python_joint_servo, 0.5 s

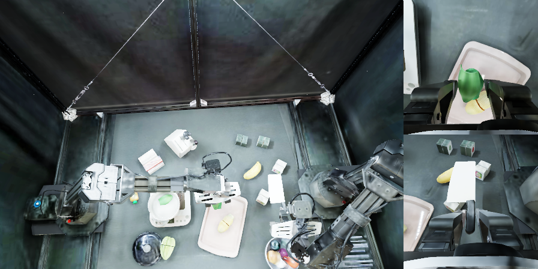R joints 48 -1 38 -28 89 150, -69 -272 114, 72 -1 -70, -2 -100 -2, 14. L joints 0 37 -24 -1 77 -99, -18 -42 79, 0 1 -100, 12 -99 -1, 37. Camera -175 1 1009, 42 -1 -91, -6 -100 -2
right.servo_j([0.835, -0.010, 0.660, -0.488, 1.560, 2.626])
right.gripper.move(0.014)
left.servo_j([0.002, 0.644, -0.411, -0.010, 1.350, -1.721])
left.gripper.move(0.037)

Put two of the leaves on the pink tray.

right.gripper.move(0.000)
left.servo_j([0.001, 0.741, -0.492, -0.010, 1.333, -1.333])
left.gripper.move(0.033)
